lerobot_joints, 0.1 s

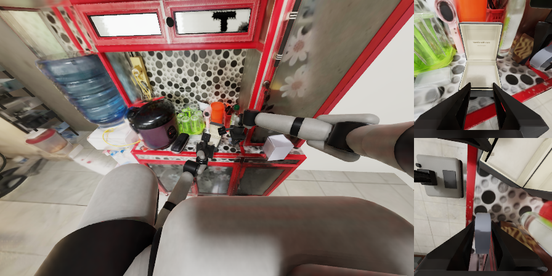R joints -49 30 -61 -89 -16 40 -68, 535 -86 70, 0 10 -100, 100 8 1, 31. L joints 20 20 -18 -121 3 24 -3, 535 56 49, 86 -36 -36, -39 -92 0, 44. Torso joints 695. Base. Camera 65 57 588, 70 3 -71, 1 -100 -3
{"right_j1.pos": -49.4, "right_j2.pos": 29.8, "right_j3.pos": -61.2, "right_j4.pos": -89.2, "right_j5.pos": -15.5, "right_j6.pos": 40.2, "right_j7.pos": -68.2, "right_grip.pos": 35, "left_j1.pos": 19.9, "left_j2.pos": 19.8, "left_j3.pos": -18.2, "left_j4.pos": -121.3, "left_j5.pos": 3.4, "left_j6.pos": 24.5, "left_j7.pos": -3.0, "left_grip.pos": 48, "t1.pos": 695.4, "forward.pos": 0.0, "left.pos": 0.0, "turn_left.pos": 0.0}

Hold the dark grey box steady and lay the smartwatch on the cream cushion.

{"right_j1.pos": -49.4, "right_j2.pos": 29.8, "right_j3.pos": -61.3, "right_j4.pos": -89.2, "right_j5.pos": -15.5, "right_j6.pos": 40.2, "right_j7.pos": -68.2, "right_grip.pos": 28, "left_j1.pos": 19.9, "left_j2.pos": 19.8, "left_j3.pos": -18.2, "left_j4.pos": -121.3, "left_j5.pos": 3.4, "left_j6.pos": 24.5, "left_j7.pos": -3.0, "left_grip.pos": 50, "t1.pos": 695.4, "forward.pos": -0.1, "left.pos": 0.0, "turn_left.pos": 0.0}
